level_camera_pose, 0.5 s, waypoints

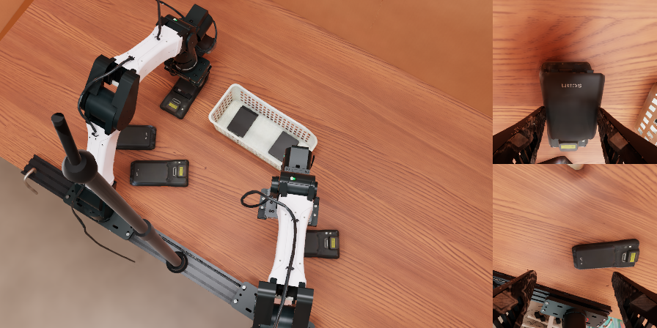R 97 1258 252, 0 100 0, 99 0 -14, 81. L -144 1341 639, 4 100 3, 86 -2 -51, 59. Camera 1394, 0 96 28, 100 0 0
R524815313500600500599500486081 L464835410504600503586498449059

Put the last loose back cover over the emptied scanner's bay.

L462840409501600500586499450052
